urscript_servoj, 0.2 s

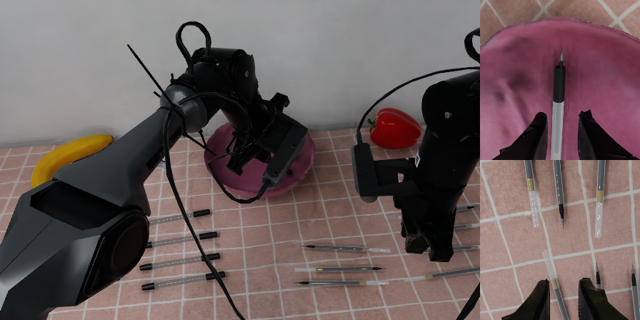R joints 20 105 -72 0 60 -64, 325 -178 86, -1 0 -100, 99 -11 -1, 17. L joints -26 146 -139 -9 65 104, 508 -1 76, 27 -27 -92, -71 59 -38, 19. Camera 22 23 557, 70 4 -71, -1 -100 -7
servoj([0.3535, 1.8375, -1.2577, -0.0030, 1.0535, -1.1103]) # right
rq_move(211) # right
servoj([-0.4553, 2.5424, -2.4204, -0.1515, 1.1357, 1.8196]) # left
rq_move(205) # left

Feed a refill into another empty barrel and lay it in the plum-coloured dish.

servoj([0.4027, 1.8564, -1.3265, -0.0059, 1.0764, -1.0604]) # right
rq_move(210) # right
servoj([-0.4194, 2.4293, -2.2376, -0.1332, 1.1065, 1.7504]) # left
rq_move(203) # left
